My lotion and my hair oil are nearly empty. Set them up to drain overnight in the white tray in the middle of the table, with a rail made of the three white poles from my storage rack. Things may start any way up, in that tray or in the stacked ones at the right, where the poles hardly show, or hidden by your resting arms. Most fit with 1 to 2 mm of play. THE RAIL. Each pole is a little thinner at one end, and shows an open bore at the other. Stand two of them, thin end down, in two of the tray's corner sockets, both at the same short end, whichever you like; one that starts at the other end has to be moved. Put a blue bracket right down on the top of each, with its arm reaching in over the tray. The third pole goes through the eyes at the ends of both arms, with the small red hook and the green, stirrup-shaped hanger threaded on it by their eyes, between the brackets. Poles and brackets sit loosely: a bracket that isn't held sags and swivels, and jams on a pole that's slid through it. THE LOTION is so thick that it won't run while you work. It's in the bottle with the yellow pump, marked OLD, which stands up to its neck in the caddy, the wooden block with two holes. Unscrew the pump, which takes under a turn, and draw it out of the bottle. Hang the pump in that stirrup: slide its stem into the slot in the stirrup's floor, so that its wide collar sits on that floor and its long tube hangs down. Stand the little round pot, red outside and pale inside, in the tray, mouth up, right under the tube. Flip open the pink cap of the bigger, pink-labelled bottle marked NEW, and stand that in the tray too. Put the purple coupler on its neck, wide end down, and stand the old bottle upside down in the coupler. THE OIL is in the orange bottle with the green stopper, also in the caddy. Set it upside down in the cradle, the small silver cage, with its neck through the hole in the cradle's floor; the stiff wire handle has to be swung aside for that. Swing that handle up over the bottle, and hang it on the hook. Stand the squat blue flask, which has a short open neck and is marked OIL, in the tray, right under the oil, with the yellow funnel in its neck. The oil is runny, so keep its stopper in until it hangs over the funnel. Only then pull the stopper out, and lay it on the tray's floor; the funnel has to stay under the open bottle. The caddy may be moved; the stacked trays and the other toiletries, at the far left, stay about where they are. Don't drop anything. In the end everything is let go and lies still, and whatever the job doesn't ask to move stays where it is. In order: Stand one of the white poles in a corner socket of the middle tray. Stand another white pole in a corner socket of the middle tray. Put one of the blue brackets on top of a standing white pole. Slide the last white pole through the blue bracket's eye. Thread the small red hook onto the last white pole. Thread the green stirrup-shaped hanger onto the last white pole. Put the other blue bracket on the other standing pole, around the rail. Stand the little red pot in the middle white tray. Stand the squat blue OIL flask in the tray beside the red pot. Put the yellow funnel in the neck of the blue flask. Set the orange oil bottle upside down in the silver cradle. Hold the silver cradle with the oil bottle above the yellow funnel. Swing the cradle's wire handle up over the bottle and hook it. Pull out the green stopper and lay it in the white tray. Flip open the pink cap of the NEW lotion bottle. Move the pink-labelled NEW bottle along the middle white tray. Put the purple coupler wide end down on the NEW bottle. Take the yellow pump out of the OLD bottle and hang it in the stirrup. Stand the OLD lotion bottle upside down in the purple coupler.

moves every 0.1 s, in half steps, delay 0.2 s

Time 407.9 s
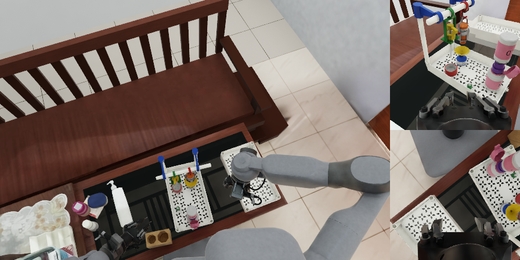C564 R540799324501600502403500526062e619687304 L450822299547564561579500439025e376694227

done
